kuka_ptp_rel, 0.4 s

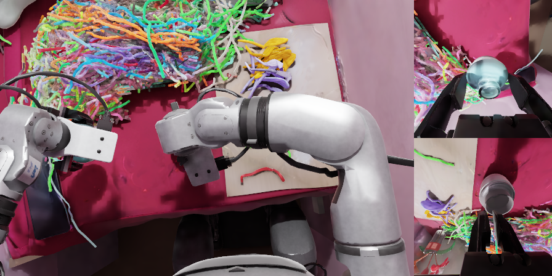R joints -105 -19 89 10 -11 -16 70, 263 53 118, 20 1 -98, -19 98 -3, 9. L joints -101 92 -101 -7 -11 5 -73, 253 257 133, -1 1 -100, -96 29 1, 67. Camera 156 -17 718, 14 8 -99, -10 -99 -10

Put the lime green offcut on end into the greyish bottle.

R: PTP_REL {A1 -0.63, A2 -6.97, A3 1.62, A4 -6.40, A5 -8.08, A6 -11.86, A7 -5.88}
R: GRIP(9.4)
L: GRIP(54.8)
